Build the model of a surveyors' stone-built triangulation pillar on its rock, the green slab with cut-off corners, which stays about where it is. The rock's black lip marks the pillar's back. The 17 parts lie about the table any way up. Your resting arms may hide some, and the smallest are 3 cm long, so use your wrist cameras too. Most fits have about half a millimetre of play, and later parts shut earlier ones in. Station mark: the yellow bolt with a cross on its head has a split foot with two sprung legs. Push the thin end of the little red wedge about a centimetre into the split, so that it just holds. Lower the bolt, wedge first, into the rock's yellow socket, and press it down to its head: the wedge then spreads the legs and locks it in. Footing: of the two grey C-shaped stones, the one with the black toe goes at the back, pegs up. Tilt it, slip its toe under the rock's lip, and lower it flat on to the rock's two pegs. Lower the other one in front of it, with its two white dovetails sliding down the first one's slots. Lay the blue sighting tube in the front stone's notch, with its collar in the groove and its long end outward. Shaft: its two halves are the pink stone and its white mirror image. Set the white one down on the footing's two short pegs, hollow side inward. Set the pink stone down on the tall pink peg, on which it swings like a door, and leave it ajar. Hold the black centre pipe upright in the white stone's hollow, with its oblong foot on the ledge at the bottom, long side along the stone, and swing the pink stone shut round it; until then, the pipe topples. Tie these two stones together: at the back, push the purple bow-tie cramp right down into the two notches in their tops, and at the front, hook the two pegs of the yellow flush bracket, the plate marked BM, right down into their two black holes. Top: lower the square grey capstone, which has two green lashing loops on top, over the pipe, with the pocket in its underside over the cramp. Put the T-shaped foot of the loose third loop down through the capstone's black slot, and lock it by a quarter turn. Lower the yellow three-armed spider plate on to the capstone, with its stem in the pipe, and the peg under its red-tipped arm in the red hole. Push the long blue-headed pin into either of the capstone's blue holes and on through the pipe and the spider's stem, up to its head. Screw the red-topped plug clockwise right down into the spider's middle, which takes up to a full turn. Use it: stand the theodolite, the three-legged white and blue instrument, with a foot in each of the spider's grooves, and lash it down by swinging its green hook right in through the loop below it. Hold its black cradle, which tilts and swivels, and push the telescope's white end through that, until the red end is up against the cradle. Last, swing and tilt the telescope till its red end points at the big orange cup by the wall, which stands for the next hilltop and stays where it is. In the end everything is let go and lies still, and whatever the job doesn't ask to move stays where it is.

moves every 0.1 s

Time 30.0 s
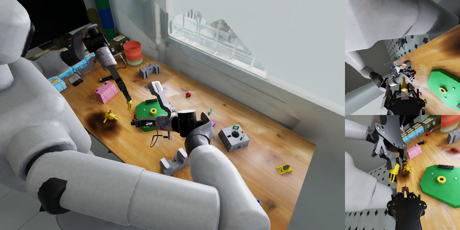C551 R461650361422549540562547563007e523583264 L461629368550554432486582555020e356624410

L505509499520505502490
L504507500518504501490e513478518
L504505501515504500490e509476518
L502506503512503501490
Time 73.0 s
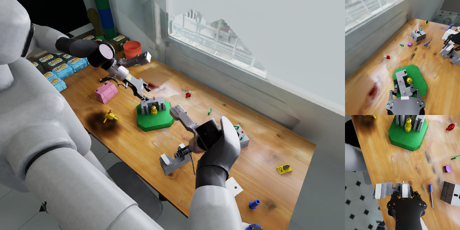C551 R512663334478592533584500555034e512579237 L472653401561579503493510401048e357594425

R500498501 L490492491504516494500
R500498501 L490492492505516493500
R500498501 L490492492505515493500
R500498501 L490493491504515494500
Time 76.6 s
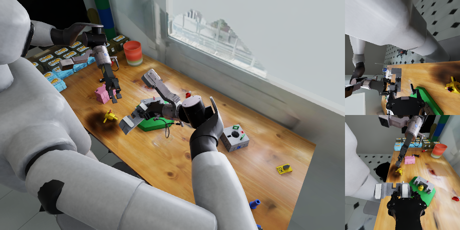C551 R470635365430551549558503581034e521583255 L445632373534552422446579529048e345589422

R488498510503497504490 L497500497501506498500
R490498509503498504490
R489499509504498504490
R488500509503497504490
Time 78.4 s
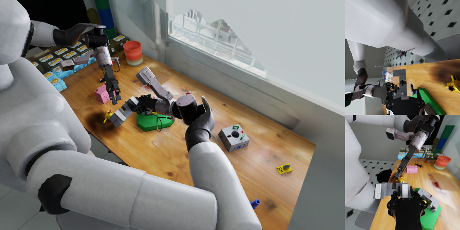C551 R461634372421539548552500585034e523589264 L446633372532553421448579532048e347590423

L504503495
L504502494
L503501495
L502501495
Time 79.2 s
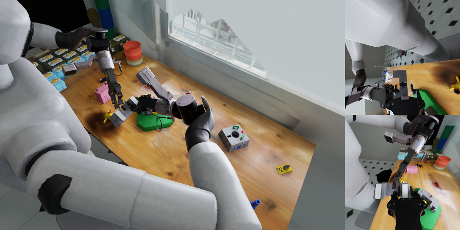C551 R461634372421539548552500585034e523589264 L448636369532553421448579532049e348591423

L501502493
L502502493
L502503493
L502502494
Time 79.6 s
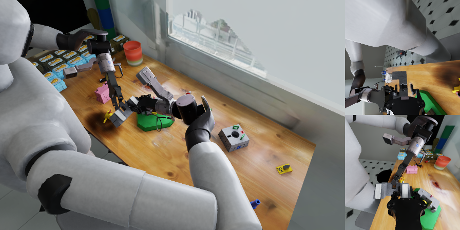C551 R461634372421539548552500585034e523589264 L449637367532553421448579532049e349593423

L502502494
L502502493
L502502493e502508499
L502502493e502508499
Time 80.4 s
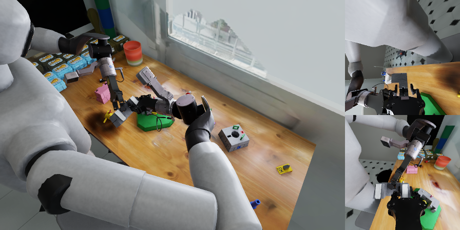C551 R461634372421539548552500585034e523589264 L450639363532553421448579532049e351596423

hold
hold
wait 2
L500499499500500499460
L501500499500500499460
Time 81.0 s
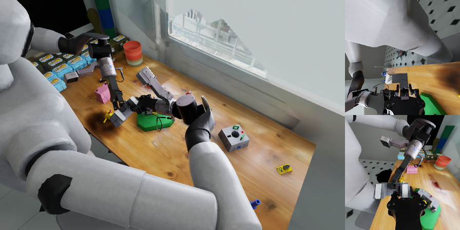C551 R461634372421539548552500585034e523589264 L450639363532552421449580532034e351596423

L500500500500500500463
L500500500500500500469
L500500500500500500469
L500500500500500500469
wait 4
R500500500500499500514
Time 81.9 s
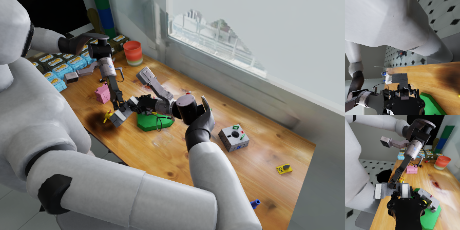C551 R461634372421539548552500585034e523589264 L450639363533552421449580532031e351596423

R500500500500499500509
R500500500500500500508
hold
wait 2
R509490494
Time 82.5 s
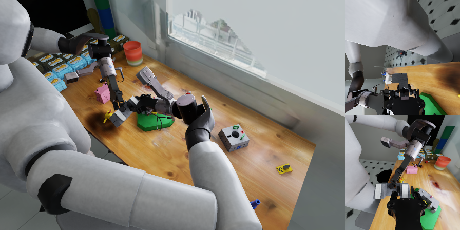C551 R461633372421538548552500586042e523588263 L450639363533553421449580532031e351596423

R517478489
R523472488
R514483493
R515497487500503500500 L503499502498495502490
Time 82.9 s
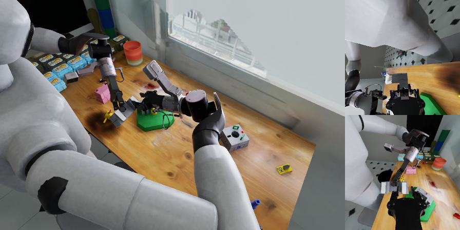C551 R468625368421538549552500585042e521585257 L450639363533552422448580531031e350595423

R519505476499505501500 L506499503497490505490
R522508472499506501500 L505499503496489505490
R514517474499507501500 L504500503496490505490
R508527476499509501500 L505500504496489505490
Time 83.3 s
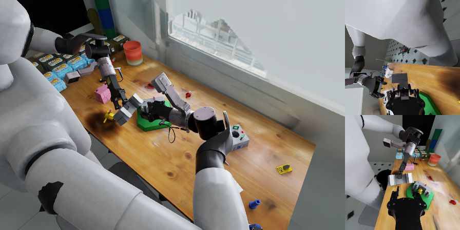C551 R475630359426537556560500580042e517584246 L453639365542551425439577518031e348595422

R505531477499510501500 L505500503497489505490
R498533483498510501500 L505499503497489505490
R490536488498509500500 L505499503496489505490
R485536490498508500500 L505500503496488505490
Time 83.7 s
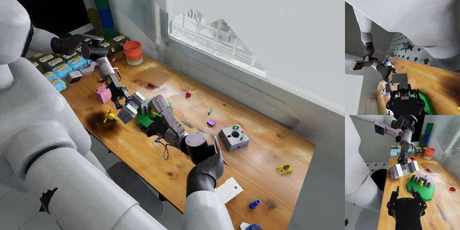C551 R474643353435538566571500570042e513584239 L456638367550551430432573503031e345594421

R482535494498507500500 L505501503496488506490
R480534498498506500500 L505501502496489505490
R477533500498505500500 L505501503496489505490
R484520499498503500500 L502501501498494503490
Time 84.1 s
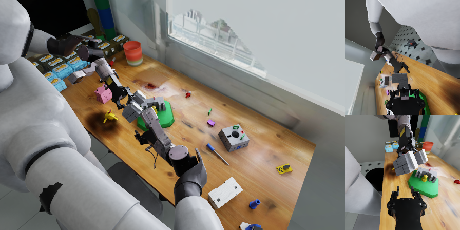C551 R468655353442540571577500563042e514587240 L458638368557551436427568489031e342593421

R482518502498502501500e502513506 L502500501498494503490
R480523507499503499500e503519511 L505500503497491504490
R473529507499503500500 L505501503496489505490
R481517504 L503501501498493503490
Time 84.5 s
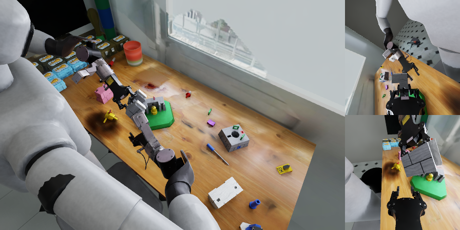C551 R461663356446541573580499560042e515592243 L460638369562552441426563477031e341593420

R491507499 L504500502497491504490
R500502499 L507501504495486506490
R500502499 L508501505495484507490
R500502499 L508501504495484508490
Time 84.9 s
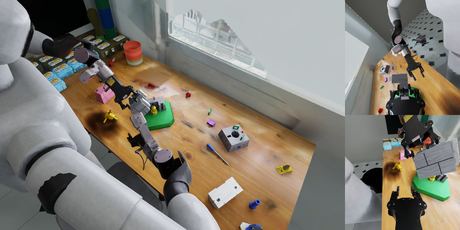C551 R460664356445541573580500560042e515593244 L463639372568554451427554458031e341593420

R500502499 L509500504495484507490e502508499
R500502499 L509500503495484507490e504510499
R500502499 L509500503494484507490
L509500503495484506490
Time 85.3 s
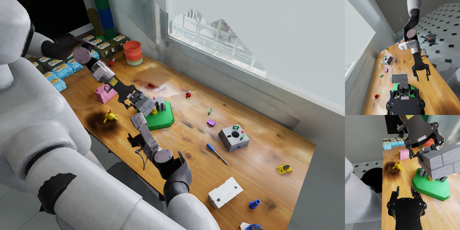C551 R460664356446542573580500560042e515593244 L467640375573559465435542436031e343596420

L509500503495484506490
L509500502495484507490
L510500503495484507490
L510500502495484506490
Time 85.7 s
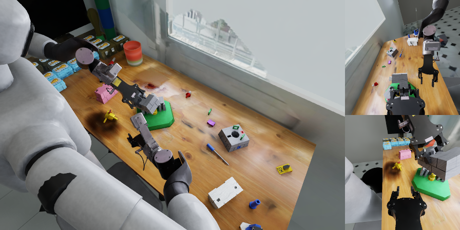C551 R460664356446542573580500560042e515593244 L471641377573565479450530419031e349601421

L510501503495484506490
L510501502494485507490
L511501503494484507490
L512501505495483506490
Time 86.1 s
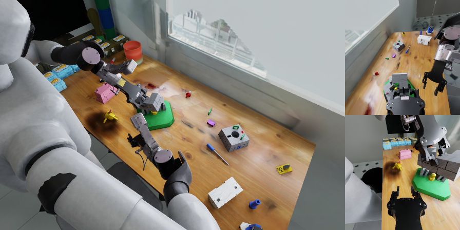C551 R460664356446542573580500560042e515593244 L474643380569572492469519407031e360610420

L512501503494484506490
L511502503494484506490e531517493
L512502505495483506490e530505498
L512502506495483507490
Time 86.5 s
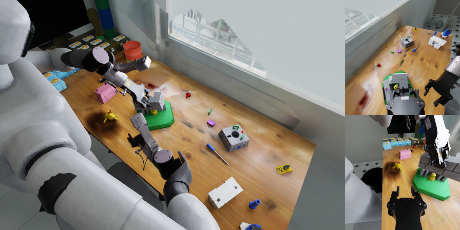C551 R460664356446542573580500560042e515593244 L477644381562578502491509401031e372617417

L512503506495484507490
L511503507496484507490e528478509
L511505506495483507490e527473510
L511504508496483507490
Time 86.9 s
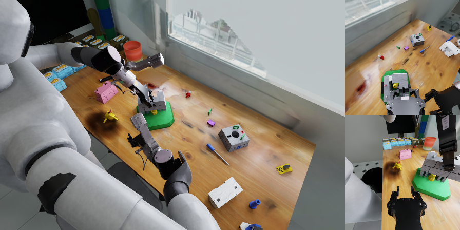C551 R460664356446542573580500560042e515593244 L481646383552585508516500401031e382610420

L507510505498490504490
L504513504501497501490e504484506
L501517500e499486505
L500513504
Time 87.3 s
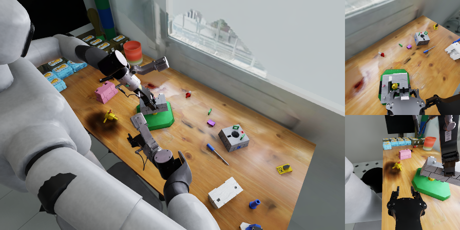C551 R460664356446542573580500560042e515593244 L483651384549586511521500402031e386603422

L500510504
L500509501e500489504
L500509501e502485505
L500506504501499500490
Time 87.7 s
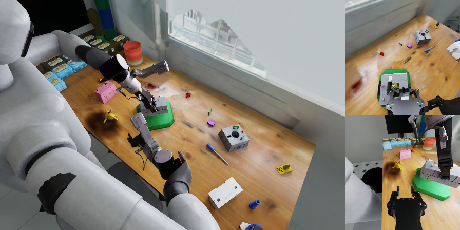C551 R460664356446542573580500560042e515593244 L483655384549586511521500402031e386601423

L501506503
L501506501
L500505500e502491502
L500502500e502490503
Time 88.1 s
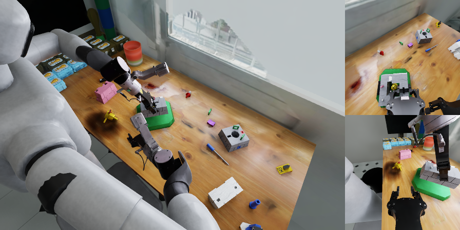C551 R460664356446542573580500560042e515593244 L483657384549587511522500402031e386599423

L501499502
hold
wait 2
L500501501499499501490
L500503501498499501490
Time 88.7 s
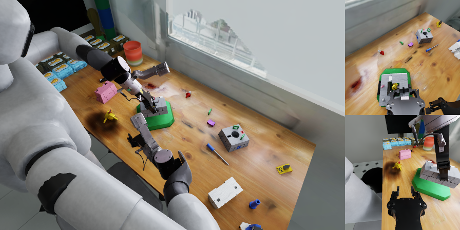C551 R460664356446542573580500560042e515593244 L482657385548587511522500403031e386598424

L501503501
L501504500e501491502
L500505500e502490502
L500504502
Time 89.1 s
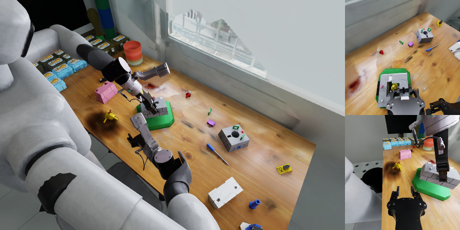C551 R460664356446542573580500560042e515593244 L483658385548587510522499403031e386596424

L500505501
L500505500
L500507500
L500508500e501495501
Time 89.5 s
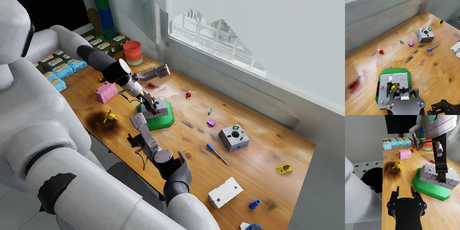C551 R460664356446542573580500560042e515593244 L483660385548587510523499403031e386596424

L500507500e502493501
L499506500
L500507500
L500507500
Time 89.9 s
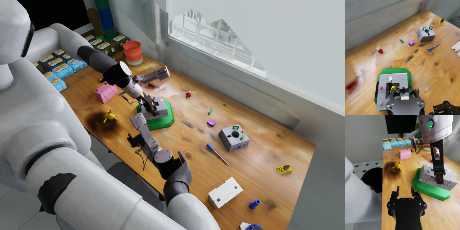C551 R460664356446542573580500560042e515593244 L483663385548587510522499403031e387595424

L500507499
L500507499
L500507500
L500507500
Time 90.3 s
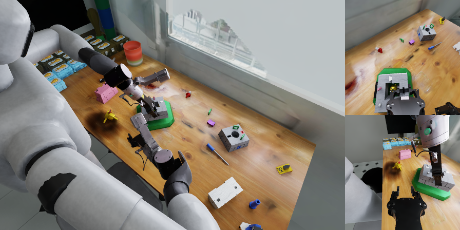C551 R460664356446542573580500560042e515593244 L483665385548587510522499403031e387596424

L500508500e502497500
L500507500e502496500
L499506500
L500507500
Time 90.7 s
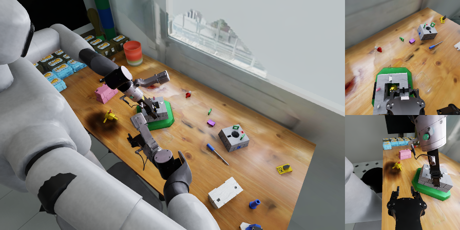C551 R460664356446542573580500560042e515593244 L483668385548587510522499403031e387596424

L500507500
L500506500
L500505500
L500505500
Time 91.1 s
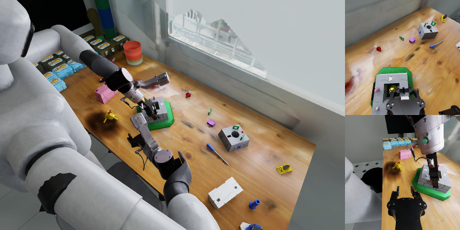C551 R460664356446542573580500560042e515593244 L483670385548587510522499403031e387597424

L500505500
L500504500
L500500500
hold
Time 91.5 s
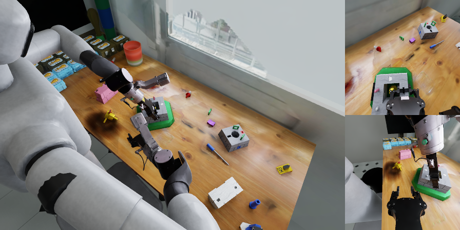C551 R460664356446542573580500560042e515593244 L483670385548587510522499403031e387597423

hold
hold
hold
R512496492498497495491 L500501500500500500514
R524492484496494489490 L500501500500500500511
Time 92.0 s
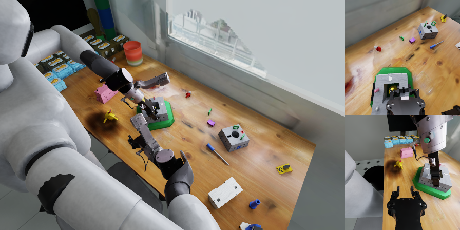C551 R462664353445546569578499563037e514591242 L483670385548587510523499403036e388596424

R527490487498495489493 L500500500500500500509
R526490488498495489500 L499485499
R527492485497494488500 L498470499
R527491488498495489500 L500465500
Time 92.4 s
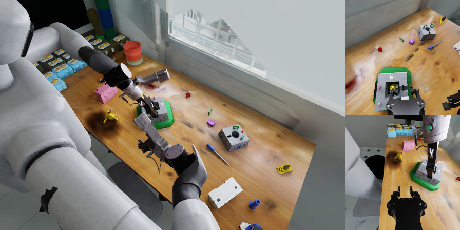C551 R472662347447558562571490570033e511585236 L482663385547587510523499403041e386594424

R528492486498495488500 L492470507501502498500
R531493483497493486500 L483472512
R526493487497495489500 L484477512500501500500
R526493489498496490500 L480486514500502500500
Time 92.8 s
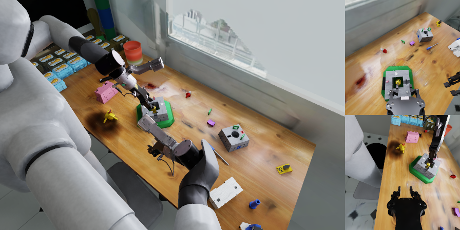C551 R482660340452569555562483577033e508581232 L476654388548587509520499402041e379588426

R528494485497494488500 L473494518500503501500
R528494486498495489500 L473497518500502501500
R527494487498495489500 L473503516500502502500
R529495484497494488500 L470509516500503503500
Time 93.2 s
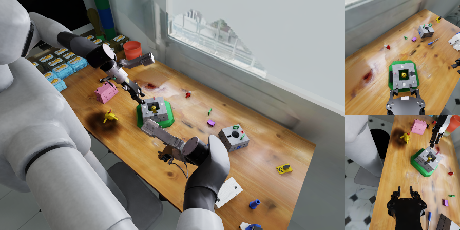C551 R492659333459578547551477583033e506579229 L466654395547588507516499401041e366586427

R527495487497495489500 L472511515500502503500
R527495487497495489500 L473515512499501504500
R528495485497494488500 L471519511499502504500
R527495486498495489500 L473519510499502504500e475507494
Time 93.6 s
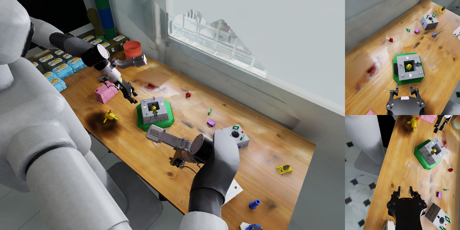C551 R503657327468586540540474588033e504578227 L455660401543590506514500401041e355587426

R526496486498495489500 L474521509499501504500e479508494
R528496484497494488500 L475523508499501504500
R526496486497495489500 L476523507500501504500
R526496486497495489500 L477526507500500505500
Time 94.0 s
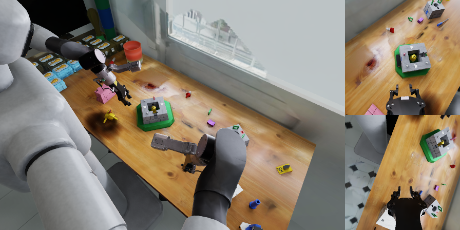C551 R513657321479592533528473592033e502577225 L447668404538592505512500401041e348589423

R528497484497494488500 L477529507499500505500
R526497485498495489500 L479527506499500504500
R527497484497494489500 L487516503
R530498482496493487500e496492497 L496505500
